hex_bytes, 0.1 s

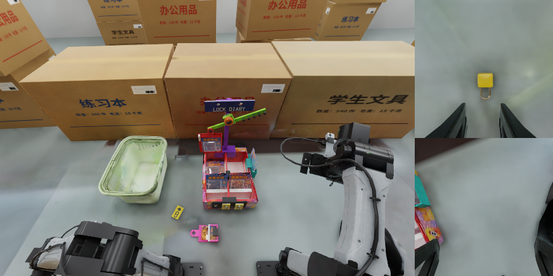R 374 526 326, 17 89 43, 93 0 -36, 97. L -416 782 146, 8 94 34, 96 1 -27, 33. Camera 822, -2 73 68, 100 2 0

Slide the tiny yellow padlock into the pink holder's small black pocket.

8008008008008008000138018068267F6813803AA6
